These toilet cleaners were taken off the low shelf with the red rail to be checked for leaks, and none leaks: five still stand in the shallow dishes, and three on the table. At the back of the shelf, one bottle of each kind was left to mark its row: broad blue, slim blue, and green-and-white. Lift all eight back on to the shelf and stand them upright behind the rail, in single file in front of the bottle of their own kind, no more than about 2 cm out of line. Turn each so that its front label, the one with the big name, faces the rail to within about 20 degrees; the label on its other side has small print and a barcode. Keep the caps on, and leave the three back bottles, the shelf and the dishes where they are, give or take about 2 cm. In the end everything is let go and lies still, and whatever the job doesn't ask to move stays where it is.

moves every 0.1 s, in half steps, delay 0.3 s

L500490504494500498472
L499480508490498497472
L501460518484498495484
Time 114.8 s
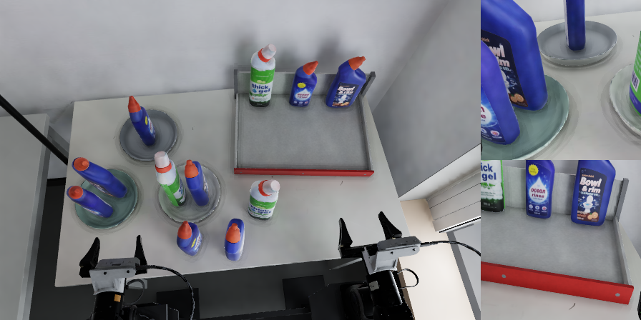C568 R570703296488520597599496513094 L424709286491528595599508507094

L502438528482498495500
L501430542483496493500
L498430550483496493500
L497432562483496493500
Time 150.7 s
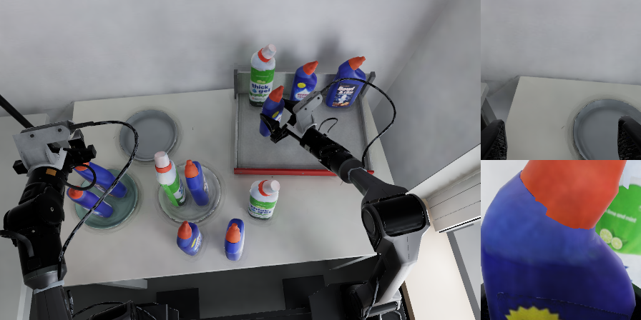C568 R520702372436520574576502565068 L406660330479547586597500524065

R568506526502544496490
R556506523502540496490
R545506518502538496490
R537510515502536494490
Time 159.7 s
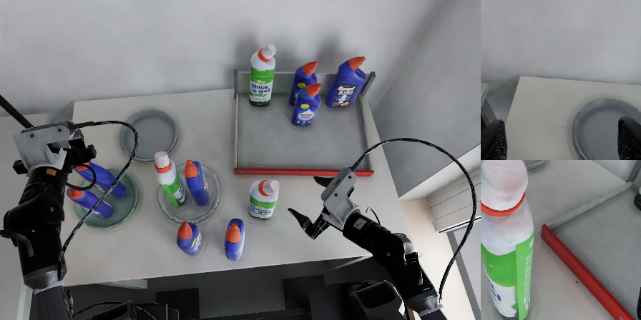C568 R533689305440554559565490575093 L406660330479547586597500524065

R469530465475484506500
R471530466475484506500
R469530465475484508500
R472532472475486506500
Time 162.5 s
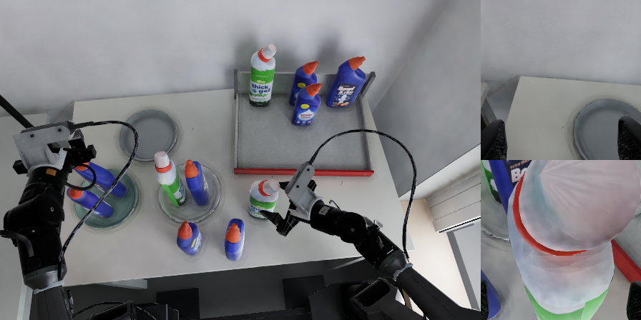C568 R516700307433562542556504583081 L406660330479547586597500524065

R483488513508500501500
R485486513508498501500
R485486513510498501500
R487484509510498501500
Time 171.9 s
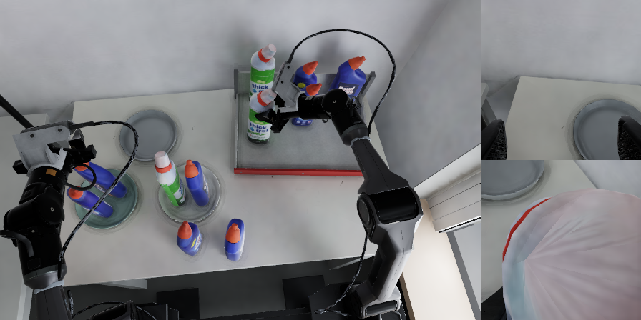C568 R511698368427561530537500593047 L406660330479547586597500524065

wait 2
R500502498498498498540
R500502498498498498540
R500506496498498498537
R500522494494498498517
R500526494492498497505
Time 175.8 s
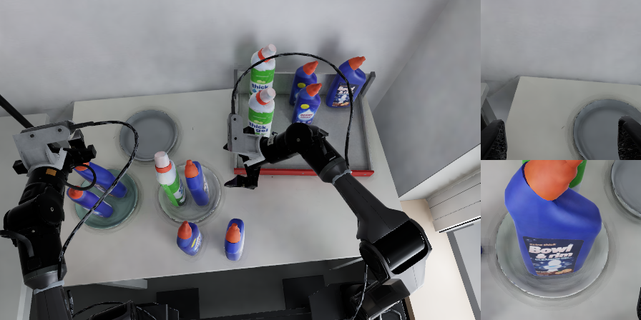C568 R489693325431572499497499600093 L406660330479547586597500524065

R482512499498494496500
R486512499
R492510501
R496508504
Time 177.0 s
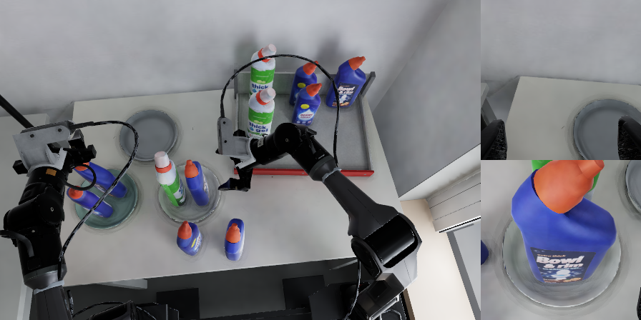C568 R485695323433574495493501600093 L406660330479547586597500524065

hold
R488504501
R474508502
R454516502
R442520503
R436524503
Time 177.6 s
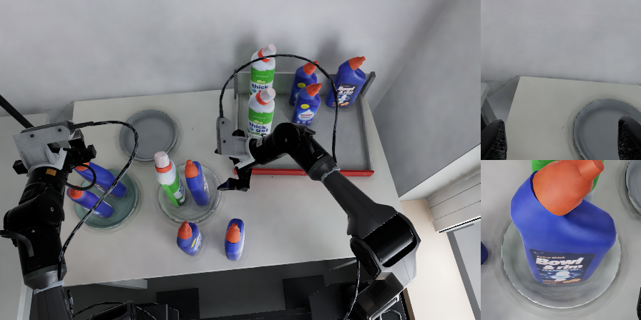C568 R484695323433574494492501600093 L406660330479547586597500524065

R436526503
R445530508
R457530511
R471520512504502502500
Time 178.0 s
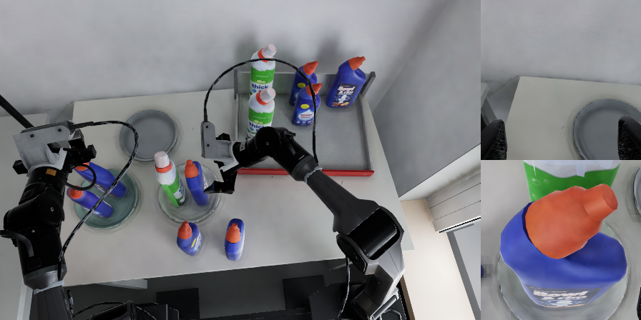C568 R475699323433574493491502600093 L406660330479547586597500524065

R483516513506502504500
R491514509504502504500
R493514507
R496514504
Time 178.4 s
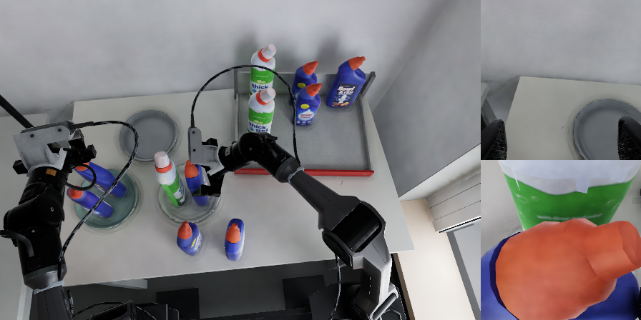C568 R469705323434575493491502600093 L406660330479547586597500524065

R496510504
R496510502
R498510502
R498510502
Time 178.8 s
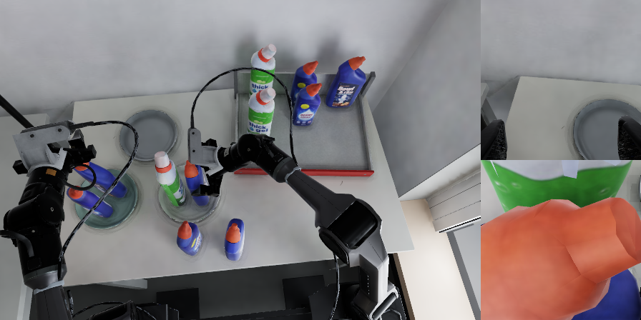C568 R468709324434575494492502600093 L406660330479547586597500524065

R500504500
hold
R500494500
R500492500
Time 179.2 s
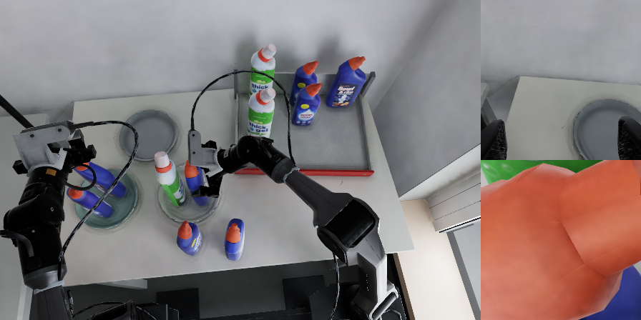C568 R467712325434574494492501600093 L406660330479547586597500524065

R500492500
R500492500
R500490500
R500490500
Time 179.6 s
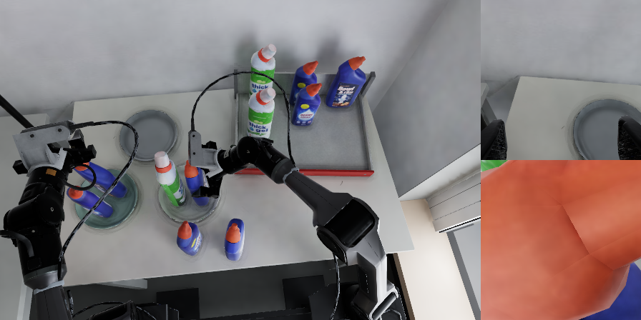C568 R467713325433574494492501600093 L406660330479547586597500524065

R500492500
R500494500
hold
hold
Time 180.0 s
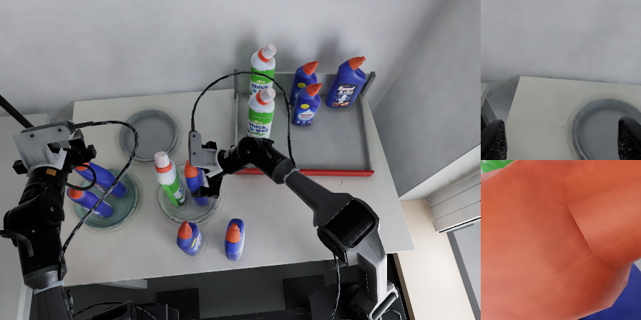C568 R467712325433574494492501600093 L406660330479547586597500524065

hold
hold
R500500500500500500471
R500500500500500500471
R500500500500500500476
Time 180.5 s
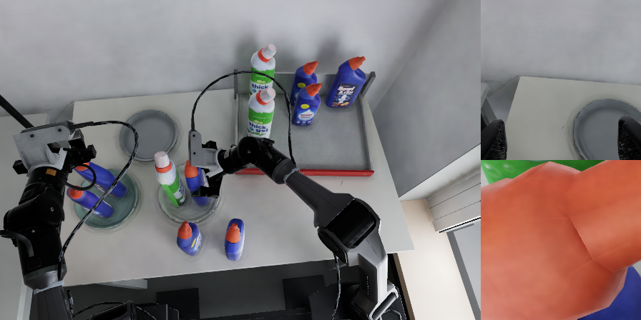C568 R467712325433574495492500600093 L406660330479547586597500524065

R500500500500500500476
R500500500500500500476
R500484500
R500470500
R500448498
R498426498502500502490
R496418502504500506490
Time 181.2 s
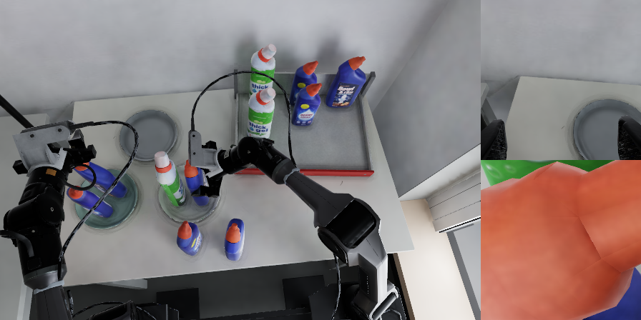C568 R467712324433574495492500600089 L406660330479547586597500524065

R492414505507502511490
R491424507507502511490
R494434505507502511490
R493442507507502511490
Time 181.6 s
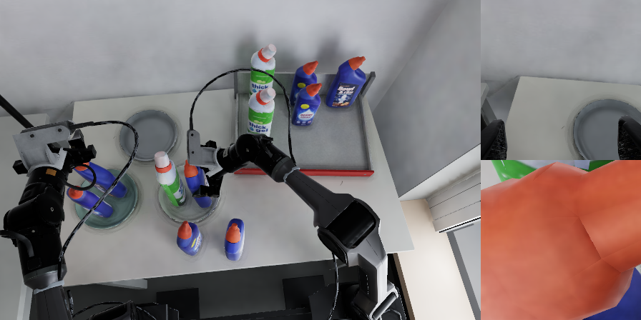C568 R468710323436576492491504600089 L406660330479547586597500524065

R493444507507502511490
R493444507507504511490
R493444507507504511490
R493452507507504509490
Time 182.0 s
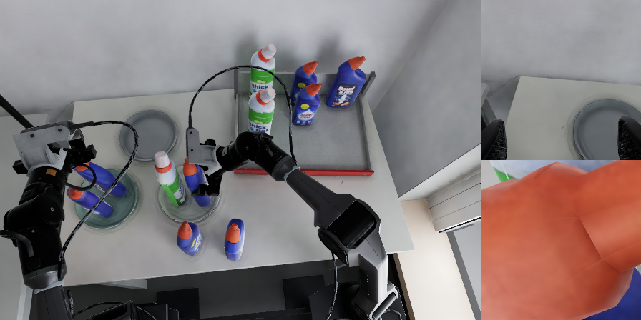C568 R468707323436576491491504600089 L406660330479547586597500524065

R496468506505502506490
R498486504
hold
hold
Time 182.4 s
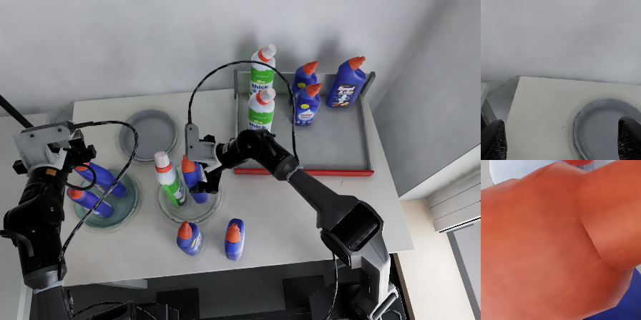C568 R467702324433574494492501600089 L406660330479547586597500524065

hold
R517500509500510500490
R537498515500518500490
R562494525500532500490
R579492535500540502490
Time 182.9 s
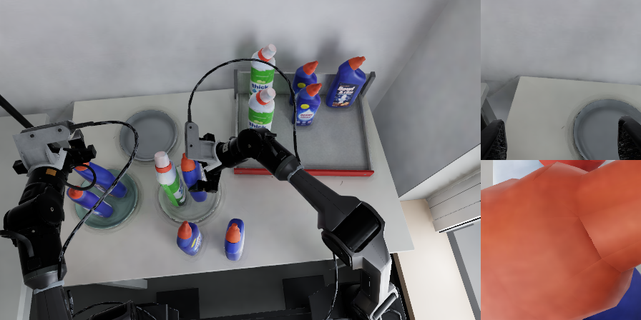C568 R467700324433574494492500600089 L406660330479547586597500524065

R566494533500534500490
R567496536502534500490
R573500534502536500490
R564504529502532498490
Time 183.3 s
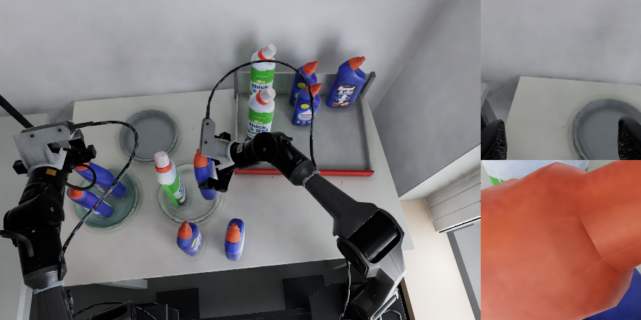C568 R474699325432574502504501600089 L406660330479547586597500524065

R569504536502534498490
R573504540502536498490
R563506535502532498490
R569506540502534496490
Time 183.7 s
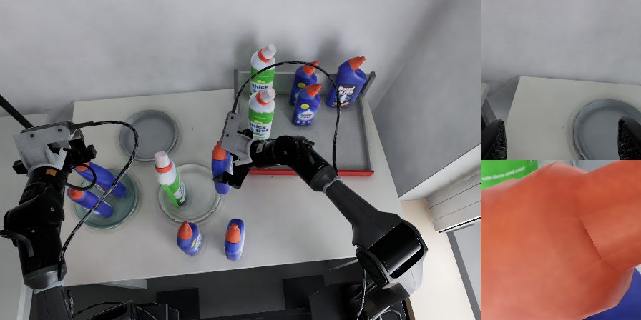C568 R486696329433573515524502597089 L406660330479547586597500524065

R577506542502538496490
R567510540502532496490
R573510544504534496490
R578510549504536496490
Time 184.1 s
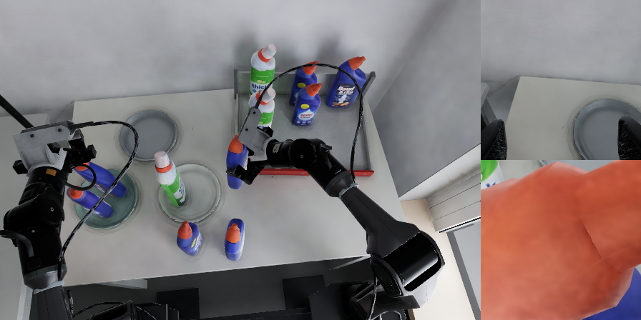C568 R497695333436573526540503592089 L406660330479547586597500524065

R571510544504534494490
R576512550504536494490
R580512553504538494490
R574514550506534495490
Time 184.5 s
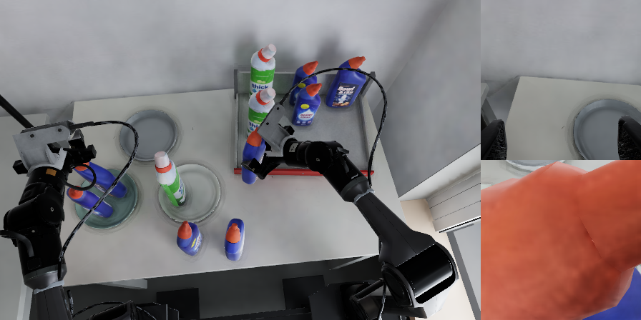C568 R507694336442573535556504583089 L406660330479547586597500524065

R580514555506534495490
R583514559506536495490
R578514556507534493490
R581514561509536493490
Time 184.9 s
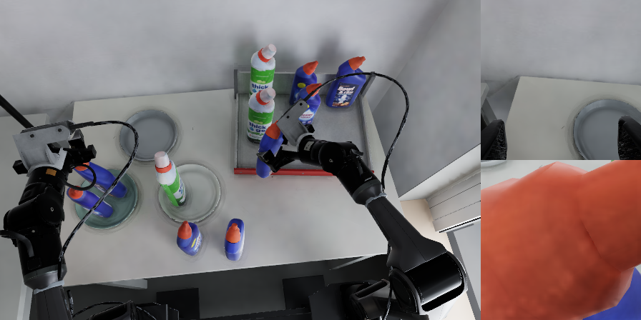C568 R518694341449574544569505572089 L406660330479547586597500524065

R585516563509536493490
R583514561509534493490
R587514563511534491490
R589516565509534491490
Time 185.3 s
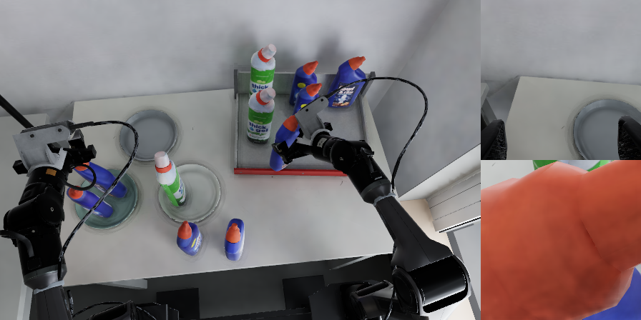C568 R529694346457574551581506558089 L406660330479547586597500524065

R587516565509532491490
R591518570509532489490
R592514574511532489490
R592510576513532489490
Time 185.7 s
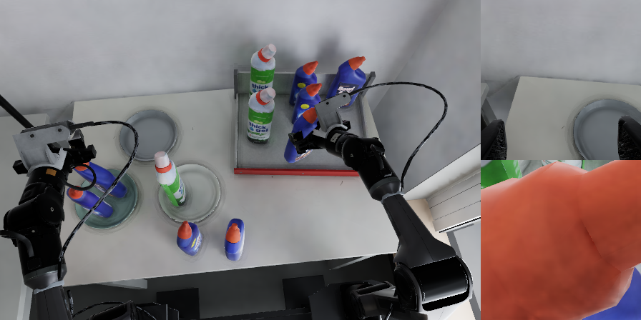C568 R540695351466574557589507545089 L406660330479547586597500524065

R592508580513532489490
R592510582513532489490
R592510584513532487490
R589512588513530487490
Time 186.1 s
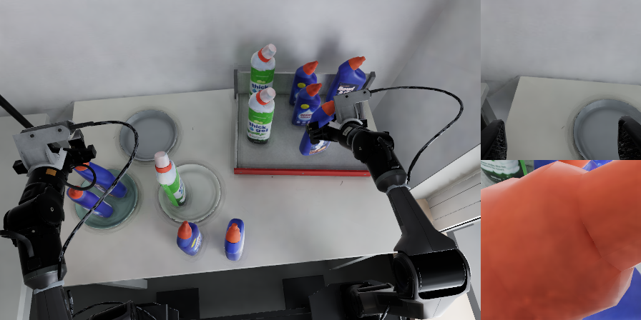C568 R554698358478576561596507526089 L406660330479547586597500524065

R585512591513530487490
R581510591513528487490
R558502571515518485490
R551500566515512485490
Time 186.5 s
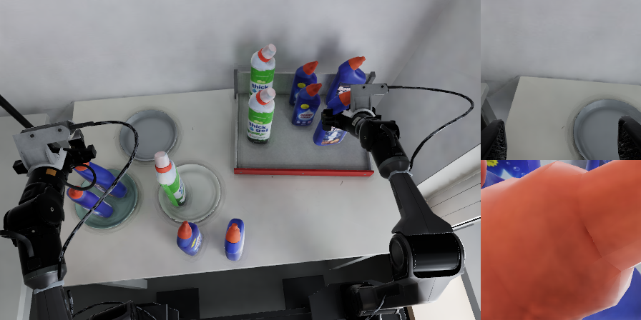C568 R566701366490577563600507506089 L406660330479547586597500524065

R543500566515510485490
R543498568515510485490
R537494557515508483490
R529490542513502483490
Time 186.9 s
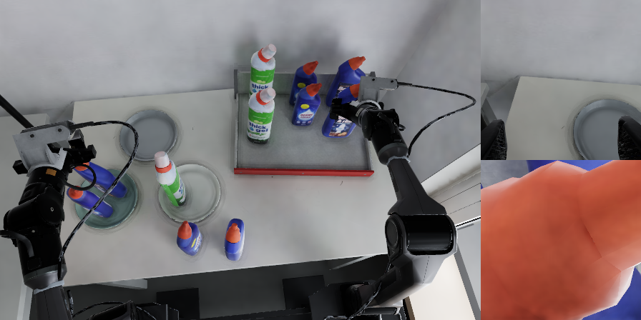C568 R573704373498578563600507493089 L406660330479547586597500524065

R521484534513496483490
R516482527513494483490
R516480527513492483490
R514480525513492483490
